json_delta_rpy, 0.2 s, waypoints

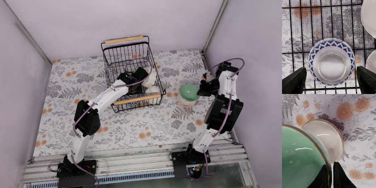R 321 -400 137, 14 34 -93, -23 -90 -37, 6. L 392 -12 123, 43 6 -90, 8 -100 -3, 70. Camera -128 -38 1000, 48 -3 -87, -9 -100 -2

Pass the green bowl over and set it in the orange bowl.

{"right": {"position": {"x": -1.3, "y": 2.8, "z": -50.1}, "rotation": {"roll": -0.3, "pitch": -0.7, "yaw": 0.4}, "grip": 0.00}, "left": {"position": {"x": 0.0, "y": -4.0, "z": -37.9}, "rotation": {"roll": -1.2, "pitch": 2.3, "yaw": 0.0}}}
